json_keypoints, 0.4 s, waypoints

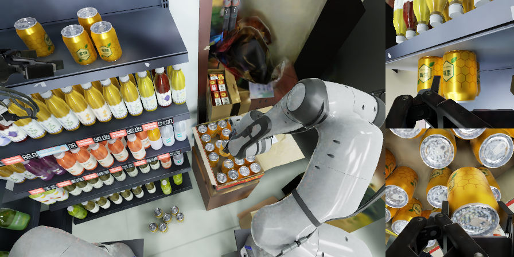R 505 -238 -594, 14 21 -97, -84 55 0, 63. L 452 329 61, 75 -43 -49, 50 87 0, 89. Camera -21 -4 410, 55 -5 -84, -8 -100 0
{"right": {"points": [487.8, -263.6, -478.0, 539.3, -260.9, -594.0, 469.9, -215.2, -594.0]}, "left": {"points": [361.8, 380.9, 120.0, 479.5, 375.9, 61.0, 425.2, 281.9, 60.5]}}

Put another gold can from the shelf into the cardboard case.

{"right": {"points": [487.9, -264.1, -477.8, 522.5, -250.0, -593.8, 486.9, -226.6, -593.8]}, "left": {"points": [380.0, 388.2, 118.8, 480.4, 448.6, 58.8, 487.0, 340.3, 58.8]}}
